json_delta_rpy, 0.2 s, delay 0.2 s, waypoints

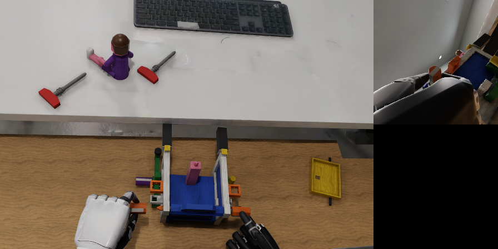R 334 -27 -25, 61 50 62, 71 0 -70, 17, tips -22 93 166, -23 134 173, -27 102 120, -46 104 116, -64 103 111. L 332 176 -28, 59 -51 -62, 74 4 67, 18, tips -5 94 163, -4 135 174, 7 99 121, 26 105 118, 44 109 116. Camera 8 192 713, 57 -13 -81, -2 -99 14

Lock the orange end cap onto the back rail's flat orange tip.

{"right": {"position": {"x": -0.3, "y": -0.3, "z": 0.4}, "rotation": {"roll": 0.1, "pitch": 0.0, "yaw": -0.3}, "grip": 0.00}, "left": {"position": {"x": 1.8, "y": 0.5, "z": 1.3}, "rotation": {"roll": 0.1, "pitch": -0.2, "yaw": 0.5}, "grip": 0.00, "thumb": {"thumb_x": 0.0, "thumb_y": -0.1, "thumb_z": 0.0}, "middle": {"middle_x": 0.0, "middle_y": 0.0, "middle_z": 0.1}, "little": {"little_x": 0.0, "little_y": 0.0, "little_z": 0.1}}}
